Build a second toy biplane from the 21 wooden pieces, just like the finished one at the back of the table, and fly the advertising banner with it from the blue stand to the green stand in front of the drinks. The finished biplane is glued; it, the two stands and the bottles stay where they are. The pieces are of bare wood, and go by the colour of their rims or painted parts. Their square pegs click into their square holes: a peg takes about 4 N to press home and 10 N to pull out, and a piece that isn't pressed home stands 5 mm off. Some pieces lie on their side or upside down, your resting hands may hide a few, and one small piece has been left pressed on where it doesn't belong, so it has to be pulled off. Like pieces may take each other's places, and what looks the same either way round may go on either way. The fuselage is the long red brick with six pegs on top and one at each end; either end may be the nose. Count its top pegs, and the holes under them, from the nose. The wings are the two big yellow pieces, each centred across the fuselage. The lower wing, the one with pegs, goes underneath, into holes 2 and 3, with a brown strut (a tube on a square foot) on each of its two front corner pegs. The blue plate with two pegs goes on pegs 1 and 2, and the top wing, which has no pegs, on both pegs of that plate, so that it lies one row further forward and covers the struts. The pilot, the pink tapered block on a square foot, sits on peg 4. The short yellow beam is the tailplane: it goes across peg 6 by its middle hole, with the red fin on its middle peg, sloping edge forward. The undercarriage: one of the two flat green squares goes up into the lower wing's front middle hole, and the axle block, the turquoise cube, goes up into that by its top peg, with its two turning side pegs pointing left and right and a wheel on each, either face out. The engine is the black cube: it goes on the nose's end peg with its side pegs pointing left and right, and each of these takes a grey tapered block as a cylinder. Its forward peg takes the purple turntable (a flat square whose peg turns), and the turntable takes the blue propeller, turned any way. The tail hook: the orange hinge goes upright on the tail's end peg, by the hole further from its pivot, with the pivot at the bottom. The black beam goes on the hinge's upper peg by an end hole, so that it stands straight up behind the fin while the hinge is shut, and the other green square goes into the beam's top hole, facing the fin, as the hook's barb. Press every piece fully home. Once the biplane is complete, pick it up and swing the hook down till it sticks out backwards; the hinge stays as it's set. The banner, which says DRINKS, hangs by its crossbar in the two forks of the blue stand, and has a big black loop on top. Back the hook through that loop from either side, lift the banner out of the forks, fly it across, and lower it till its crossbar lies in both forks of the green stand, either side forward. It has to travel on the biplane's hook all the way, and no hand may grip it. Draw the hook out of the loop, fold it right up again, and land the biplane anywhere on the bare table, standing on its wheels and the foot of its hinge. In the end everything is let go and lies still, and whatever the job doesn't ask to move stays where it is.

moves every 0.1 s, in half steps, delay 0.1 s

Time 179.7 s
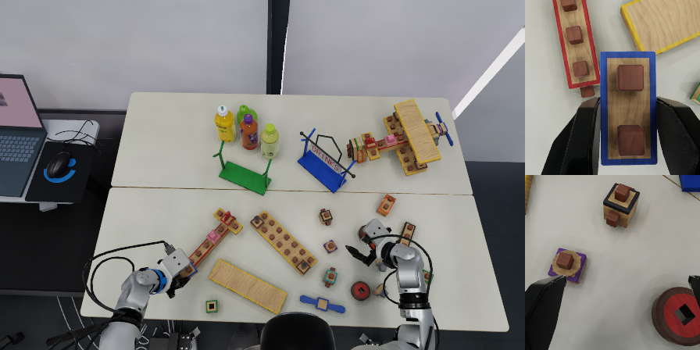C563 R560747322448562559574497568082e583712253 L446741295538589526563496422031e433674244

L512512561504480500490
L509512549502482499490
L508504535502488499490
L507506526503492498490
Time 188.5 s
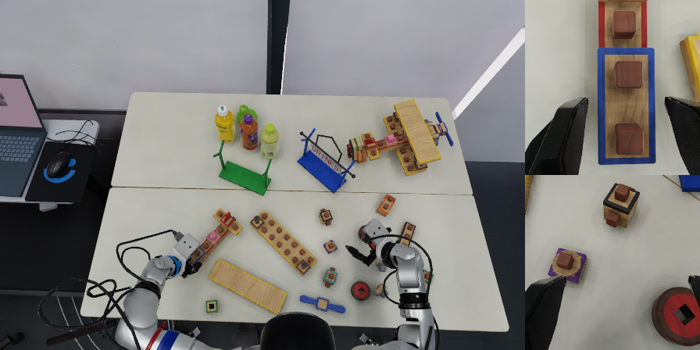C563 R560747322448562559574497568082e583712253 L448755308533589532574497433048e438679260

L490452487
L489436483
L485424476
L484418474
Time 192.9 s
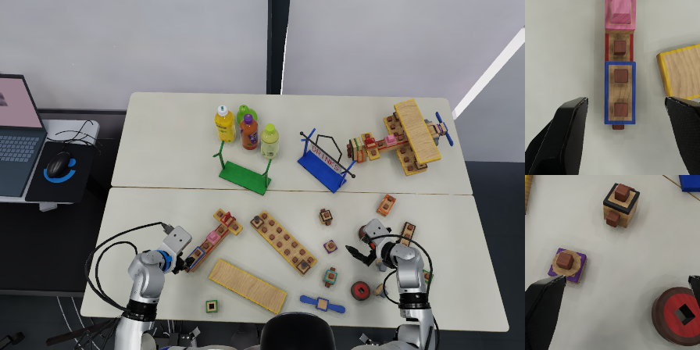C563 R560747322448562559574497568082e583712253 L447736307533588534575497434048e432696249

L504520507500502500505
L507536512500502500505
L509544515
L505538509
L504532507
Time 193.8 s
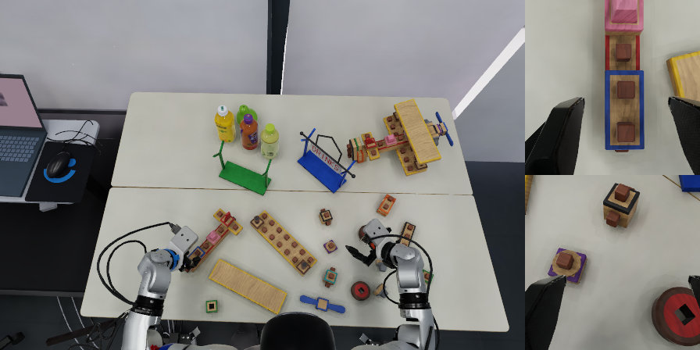C563 R560747322448562559574497568082e583712253 L449744309533588533574497433052e434700251

L505520504
L505518504
L505512504
L502508503
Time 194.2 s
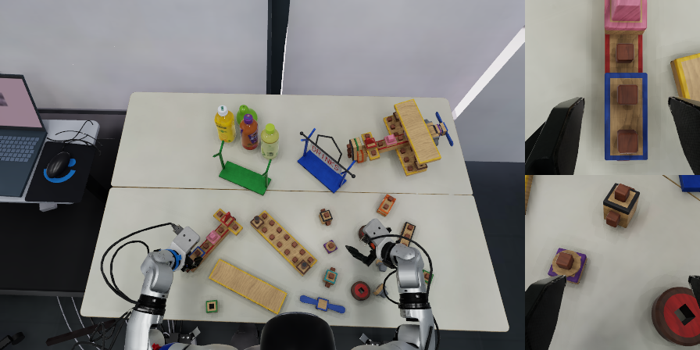C563 R560747322448562559574497568082e583712253 L450748310533589533574497433052e435702251

L501504502
hold
hold
hold
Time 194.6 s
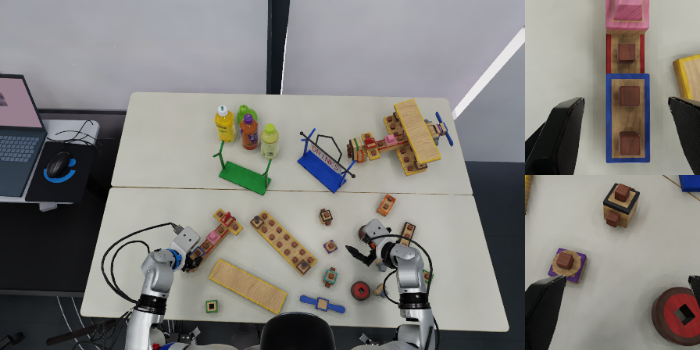C563 R560747322448562559574497568082e583712253 L450748310533588533574498433052e435702252

hold
hold
L505516504
L507530507
L510538508
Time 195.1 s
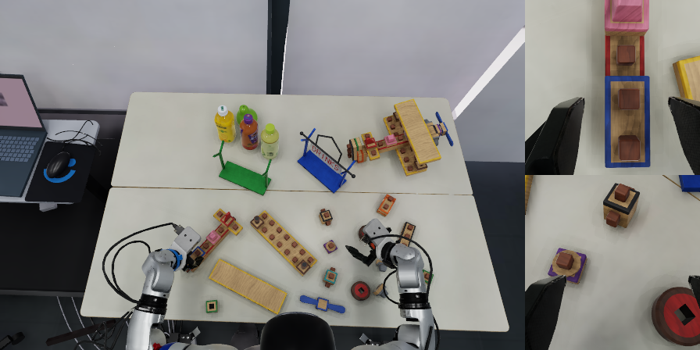C563 R560747322448562559574497568082e583712253 L450750311533588533574497433052e435703252

L507534507
L504528507
L503516505
L502512503
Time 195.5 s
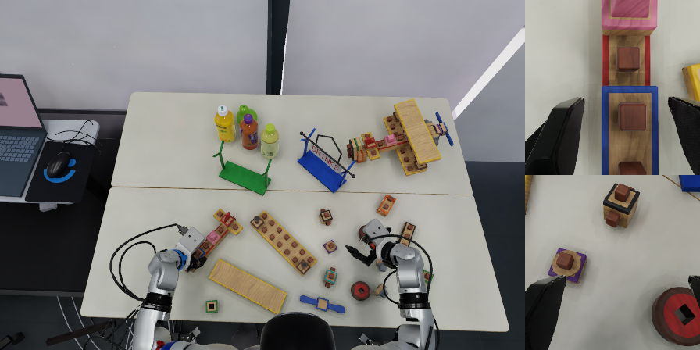C563 R560747322448562559574497568082e583712253 L451755312533588533575497433052e437707253

L505512504
L506516506
L506516506
L504516507
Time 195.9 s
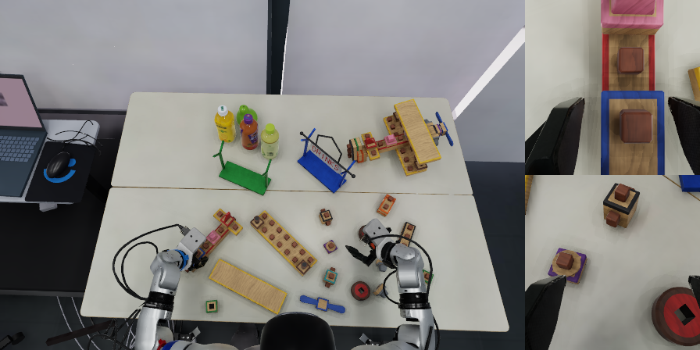C563 R560747322448562559574497568082e583712253 L452757312533588533575497433052e438708253

L503510505
L504504502500502500464
L503502501500502500464
L503500501500502500477
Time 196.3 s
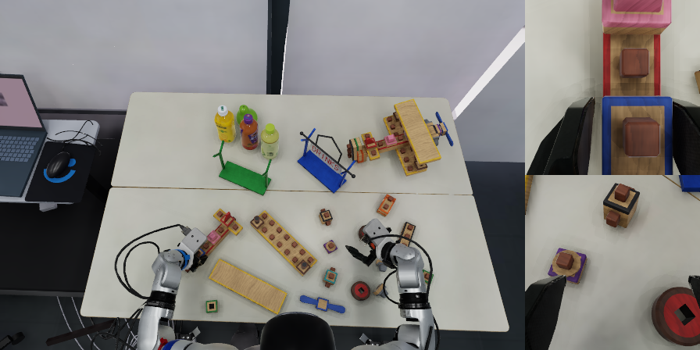C563 R560747322448562559574497568082e583712253 L452759313533588533574497433036e438709254

L503500501500500500486
L503500501500500500486
L503500501500500500486
hold
hold
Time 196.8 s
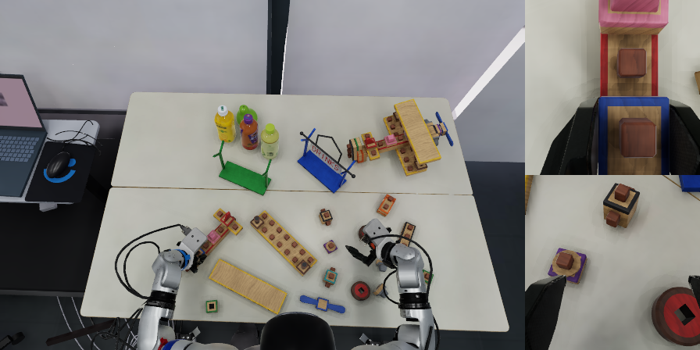C563 R560747322448562559574497568082e583712253 L452759313533588533574497433032e438709254

hold
hold
R497500502504488491472
R493498504509476480472
R491498508512466474483
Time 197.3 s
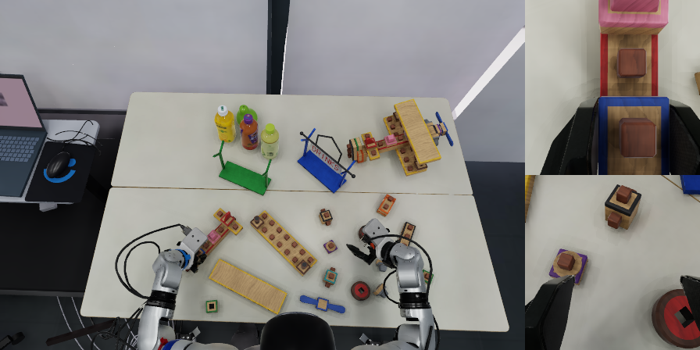C563 R560747322448562558573497569071e583711253 L452759313533588533574498433031e438709254

R493500507514466473500
R491502505514464473500
R493502504514464473500
R493500507515464472500
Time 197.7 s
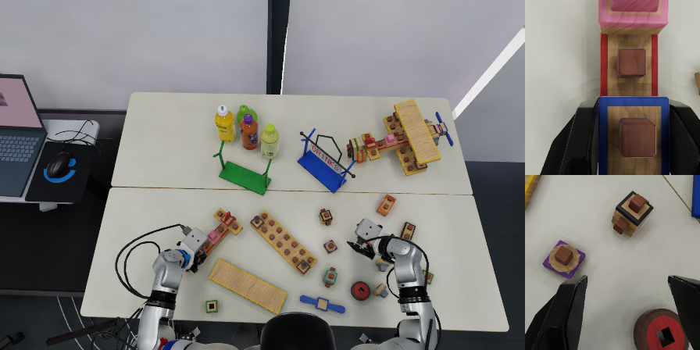C563 R558746323446566552553479582054e584709256 L452759313533588533574498433031e438709254

R493502507515464472500
R491500505515464472500
R491500505513464471500
R493500507513464471500
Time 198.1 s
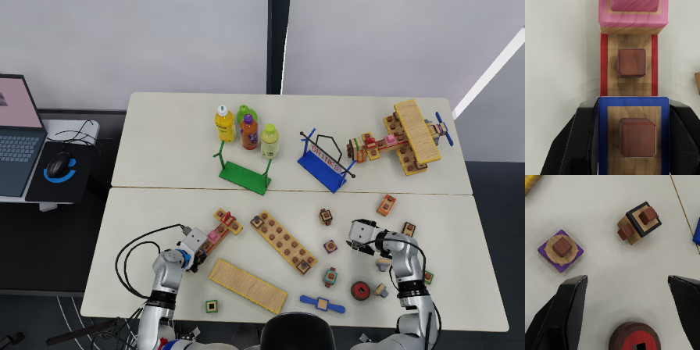C563 R557746324445570547530464588054e583707259 L452759313533588533574498433031e438709254

R493502507514466473500
R494502506514466473500
R494500506514464473500
R493500507515464472500
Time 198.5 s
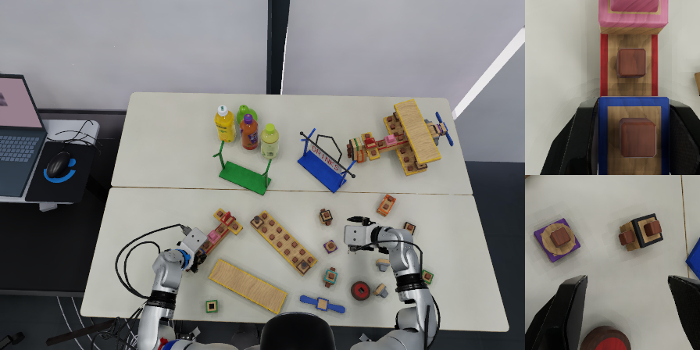C563 R556746325447574542505454588054e583705262 L452759313533588533574498433031e438709254

R494502506515464472500
R493500507515466472500
R495498510515466472500
R494500509514466473500
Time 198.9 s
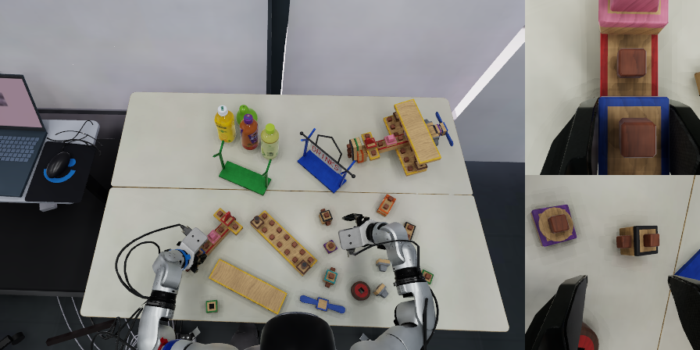C563 R556746327450578538481447583054e582704265 L452759313533588533574498433031e438709254

R492500510514464473500
R489500509514464473500
R488500507514464473500
R491502508514464473500
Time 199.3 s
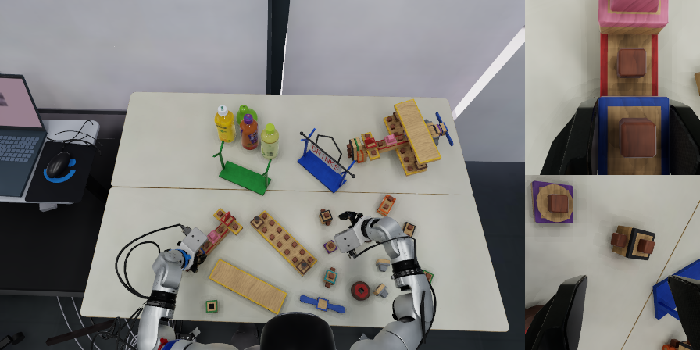C563 R555746329457583535453446569054e581701269 L452759313533588533574498433031e438709254

R489502509515464474500
R489502509515464474500
R489502509514466473500
R489502509514466473500
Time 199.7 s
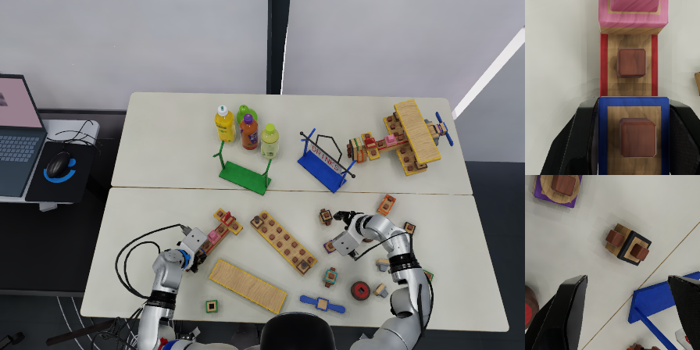C563 R554746331462586534434449554054e579699271 L452759313533588533574498433031e438709254

R490502511514464473500
R492502510515464474500
R492504510514464473500
R494504509514466473500
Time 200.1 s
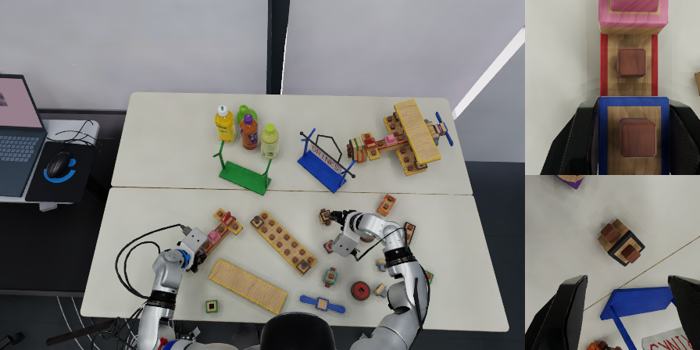C563 R553745333468588535417456534054e577697274 L452759313533588533574498433031e438709254

R490504511514464473500
R492504510514464473500
R490504511514464473500
R492506510515464474500
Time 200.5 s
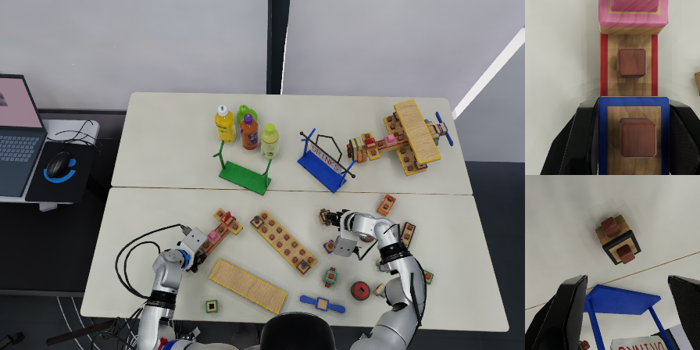C563 R552745336475590536405469509054e575695277 L452759313533588533574498433031e438709254

R492508510514464473500
R493508511515464472500
R494508513515464472500
R496510512514470477500
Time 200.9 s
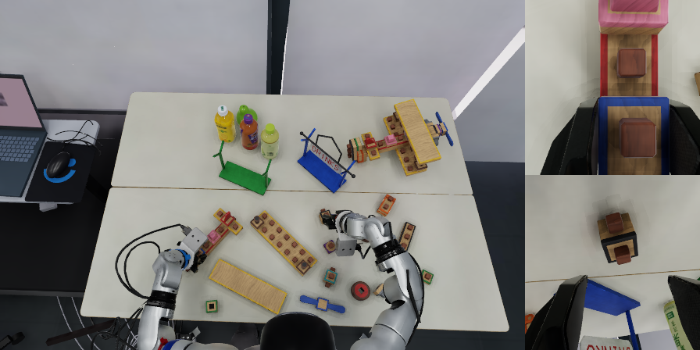C563 R551746338479590538402482489054e574694278 L452759313533588533574498433031e438709254

R496512512510478482500
R496512512510482486500
R496510512509484488500
R499504510506490491500
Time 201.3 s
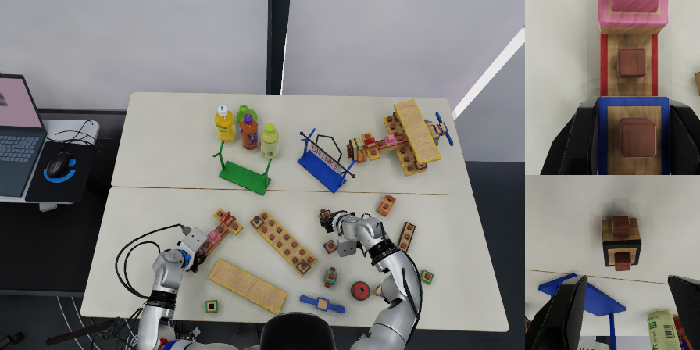C563 R550749339483590541404495472054e573694279 L452759313533588533574498433031e438709254

R500500507504496495500
R498494508
R498494508
R499494506
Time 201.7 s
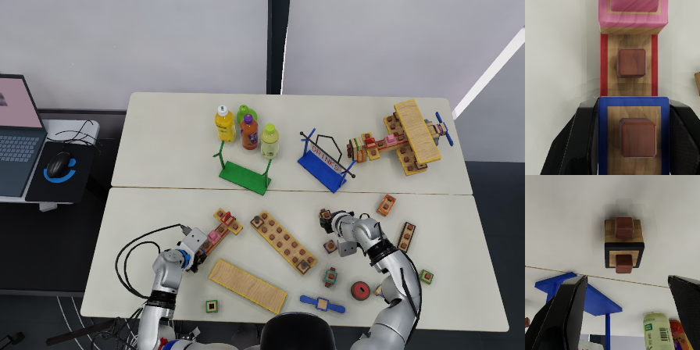C563 R550750340484589542405497469054e573694279 L452759313533588533574498433031e438709254

R499494506
R499496506
R500496504
hold
hold
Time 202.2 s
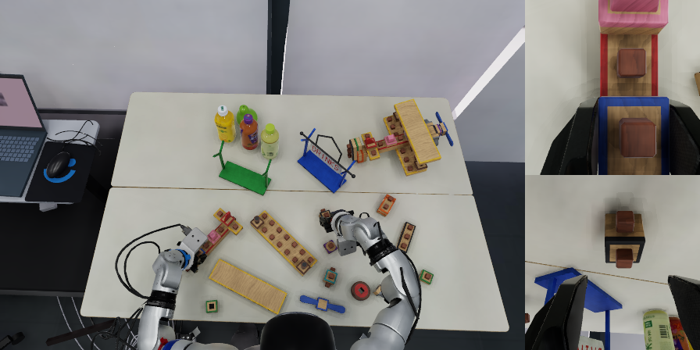C563 R550749340484589543405498469054e573694279 L452759313533588533574498433031e438709254

hold
L499478498
L500458496502500503490
L503438493507508496490
L509426495512516488490
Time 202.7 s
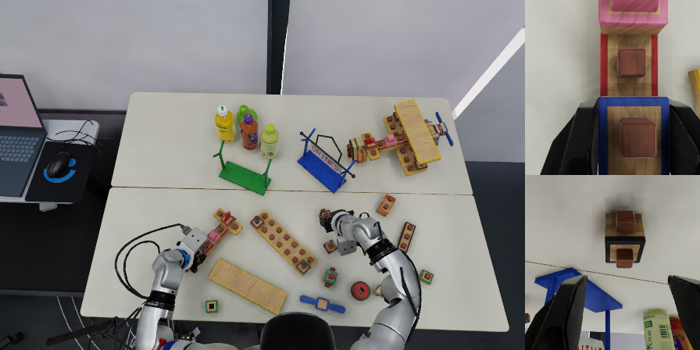C563 R550749341484589543405498469054e573694279 L452756312532589533574499433031e437707254

L517428497514524477490
L526432500515530472490
L530438503517528466490
L527442502516526464490
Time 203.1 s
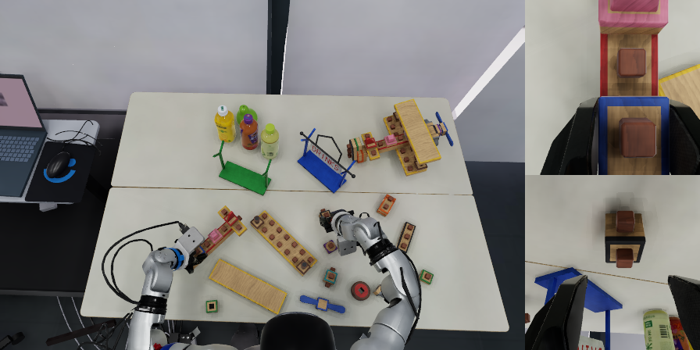C563 R550749341484589543405498469054e573694279 L456746311548581533564494423031e435704251

L533442503518522461490
L539444502517520459490
L545440505518516456490
L546440507518512456490
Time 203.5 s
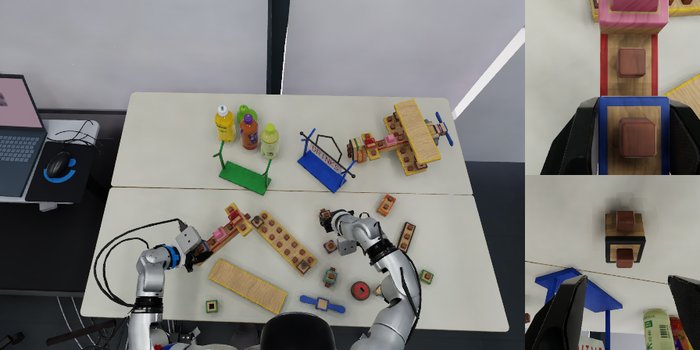C563 R550749341484589543405498469054e573694279 L463738312569565532551487415031e436706251

L550438509517506455490
L553438510514502454490
L556438510511496453490
L557438512511490453490
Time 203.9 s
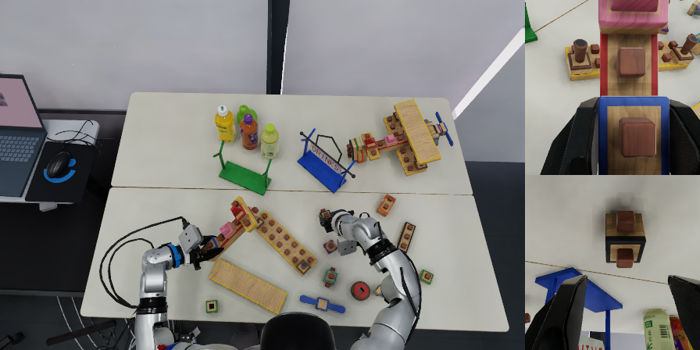C563 R550749341484589543405498469054e573694279 L473730313585542533544481412031e438710252

L558440514508484455490
L558442514504480457490
L557444512502476461490
L556446510500474462490
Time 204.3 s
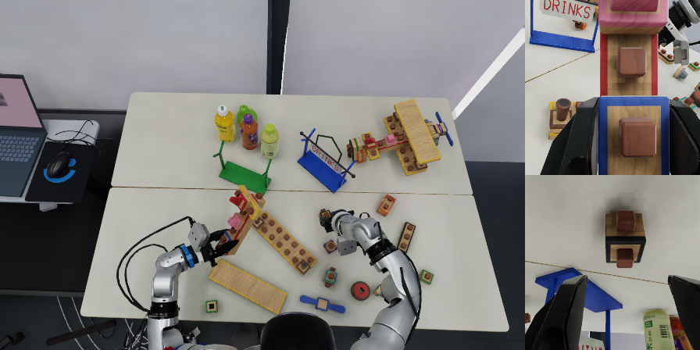C563 R550749341484589543405498469054e573694279 L484720316588518544547472417031e443717251

L556450510498470466490
L552454512495468470490
L551458511495468473490
L548460510493466474490
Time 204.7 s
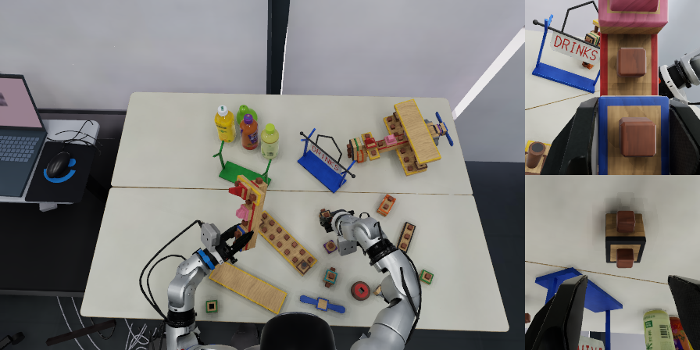C563 R550749341484589543405498469054e573694279 L493713319581504558555461426031e450724249

L548460510492466476490
L549462507490466480490e561524507
L542472503492476486490e545514508
L535480500495486489490
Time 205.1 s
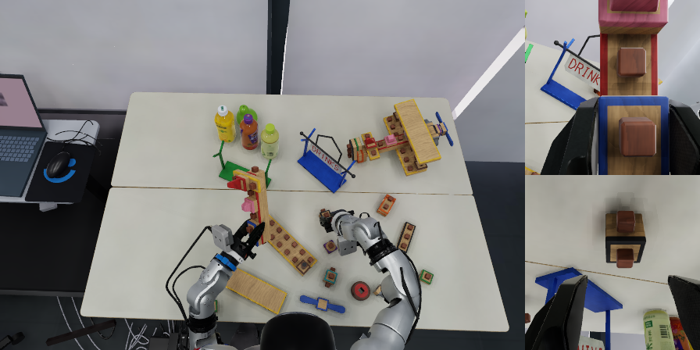C563 R550749341484589543405498469054e573694279 L501707323563497578565447445031e463730250

L528482499497492492490
L528484499499492494490
L525484499499492494490
L524488497500496496490
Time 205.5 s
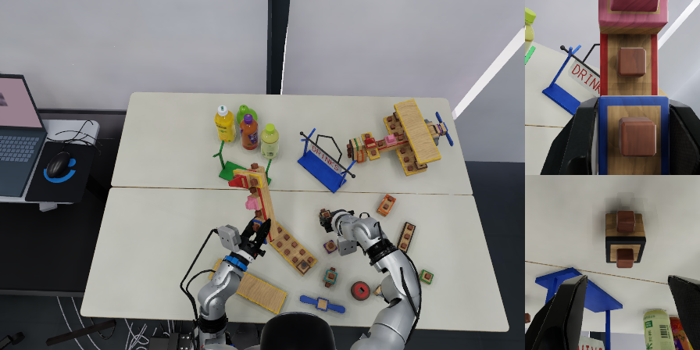C563 R550749341484589543405498469054e573694279 L504705324556497583567442453031e468731251

L517488497
L516492495
L513492494
L513492494
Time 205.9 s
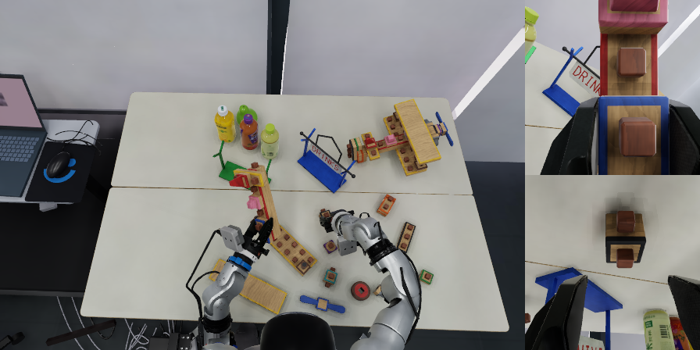C563 R550749341484589543405498469054e573694279 L505704325553498585567441456031e470732251

L513492494
L513492494
L510492494
L507494496
L503496498
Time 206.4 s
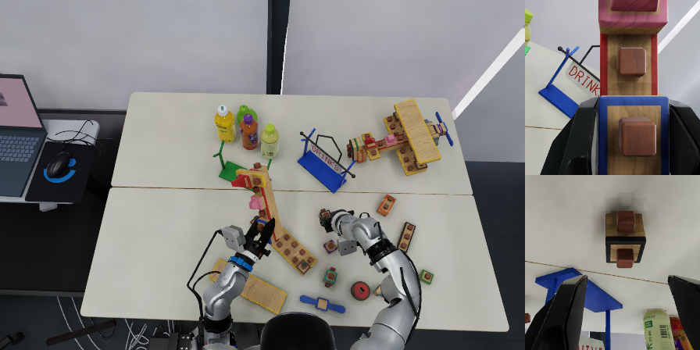C563 R550749341484589543405498469054e573694279 L506704324554497584567441454031e470732251

hold
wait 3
R498516504
R496530509
R496526509
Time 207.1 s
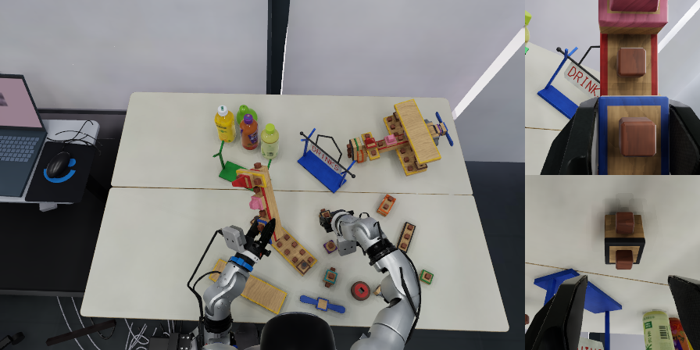C563 R550750341484589543405498469054e572694279 L506703324555497584567441454031e470732251

R500528507
R500528507
R497532507
R500522504
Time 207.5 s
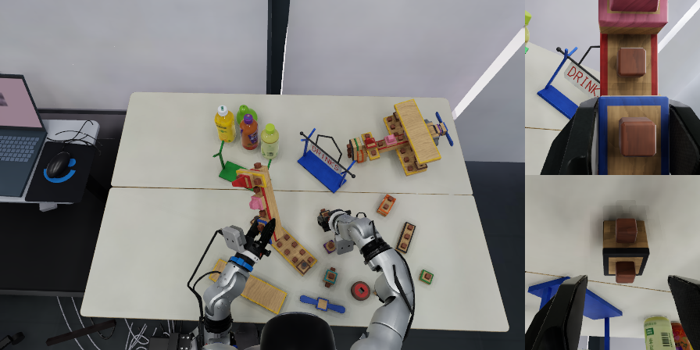C563 R549754343484589543405498469054e570696280 L506703324555497584567441454031e470732251

R499518503
R499520503
R498520504
R500520504e488496507
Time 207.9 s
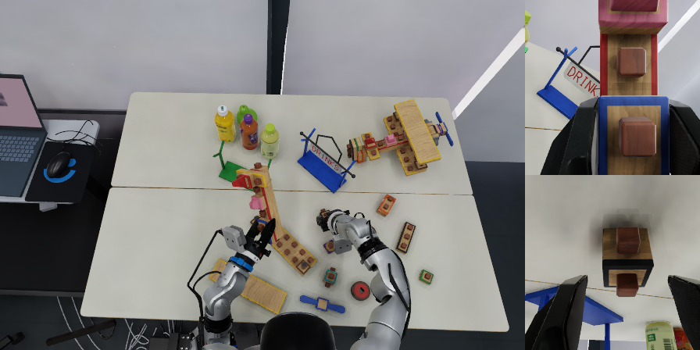C563 R549757344484589543405498469054e568697281 L506703324555496584567441454031e470732251

R498520504e488496507
R497516502
R497512499498500501463
R497506499499498503463
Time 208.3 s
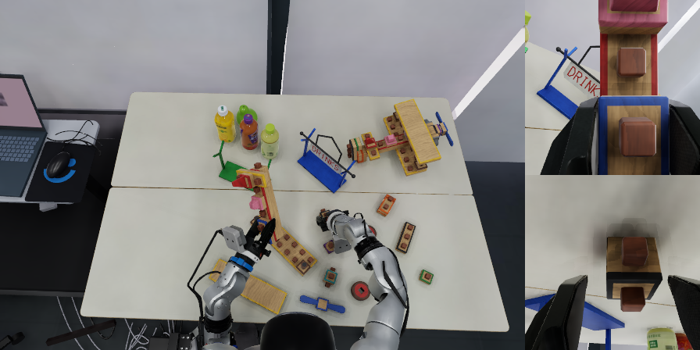C563 R549759345485589543405499469047e566697282 L506703324555496584567441454031e470732251

R494504499499498503476
R496502498500498500486
R499502498500500500486
R496502498500500500486
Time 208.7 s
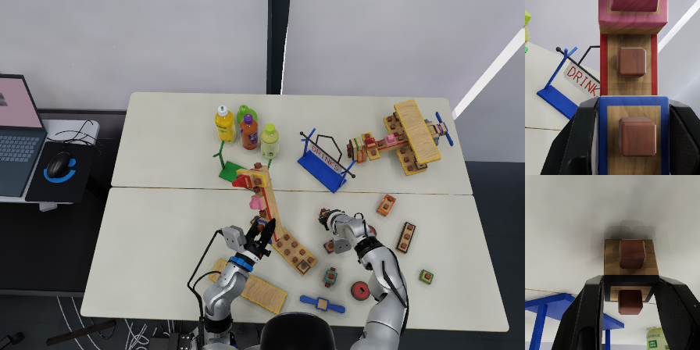C563 R549760345484589543405498468031e566697282 L506703324555496584567441454031e470732251

hold
hold
hold
hold
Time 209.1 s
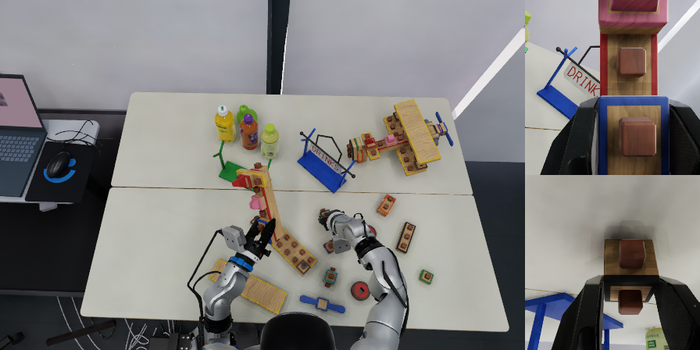C563 R549759345484589543405498468031e566696282 L506703324555496584567441454031e470732251

R501482497
R502462496
R501436494 L497498499
R497416495
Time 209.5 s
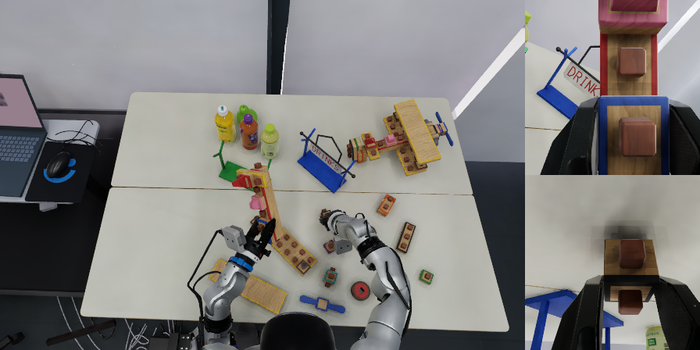C563 R549756344484589543405498469031e568695282 L506703324555497584566441454031e470732251

R494432494 L496498500
R491434485 L496498500
R487428480 L496498500
R490416476502500503490 L496500500
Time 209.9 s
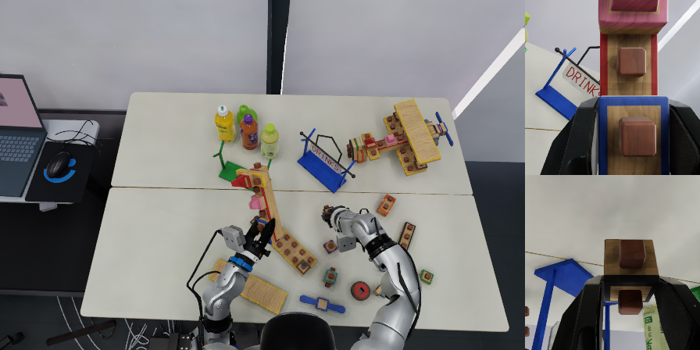C563 R549745342485589543405499469031e572690281 L506703324555496583566441454031e470732252

R479428470495496519490
R477442467489494532490
R477454470485496540490
R475462471482496544490
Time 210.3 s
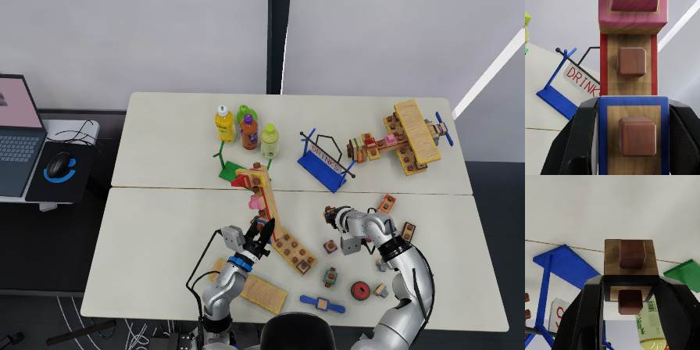C563 R547735336476589539406488469031e576685278 L505703324555496584566441454031e470732252

R477470474481498545490 L498500501498502501490
R483472476481500545490 Le488496503
R483478476480502543490
R484480474480502543490
